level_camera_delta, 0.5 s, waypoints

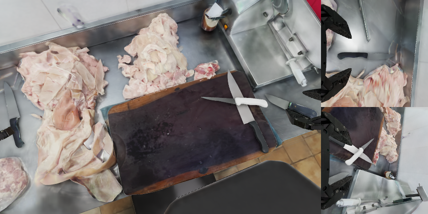R 441 633 240, -53 60 60, 76 2 65, 95. L -596 724 141, -20 84 49, 90 -3 43, 92. Camera 807, 0 95 32, 100 0 0

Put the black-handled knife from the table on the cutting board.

L494553532473502491458
